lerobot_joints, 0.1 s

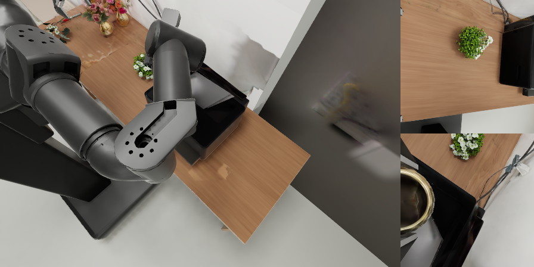R joints -59 -89 52 -138 -123 56 -37, 343 -238 297, 44 25 -86, 50 -87 0, 76. L joints -25 110 -47 -130 46 4 -46, 285 289 258, 5 -59 -81, -100 -9 0, 107. Camera 12 -648 863, 33 27 -90, 69 -72 4
{"right_j1.pos": -59.0, "right_j2.pos": -88.9, "right_j3.pos": 52.2, "right_j4.pos": -138.3, "right_j5.pos": -123.0, "right_j6.pos": 55.9, "right_j7.pos": -37.3, "right_grip.pos": 72, "left_j1.pos": -25.0, "left_j2.pos": 110.4, "left_j3.pos": -47.1, "left_j4.pos": -129.7, "left_j5.pos": 46.4, "left_j6.pos": 4.2, "left_j7.pos": -46.0, "left_grip.pos": 100}

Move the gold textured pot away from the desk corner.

{"right_j1.pos": -59.5, "right_j2.pos": -84.1, "right_j3.pos": 52.2, "right_j4.pos": -138.1, "right_j5.pos": -125.8, "right_j6.pos": 56.9, "right_j7.pos": -42.5, "right_grip.pos": 62, "left_j1.pos": -25.0, "left_j2.pos": 110.4, "left_j3.pos": -47.1, "left_j4.pos": -129.7, "left_j5.pos": 46.4, "left_j6.pos": 4.2, "left_j7.pos": -46.0, "left_grip.pos": 100}
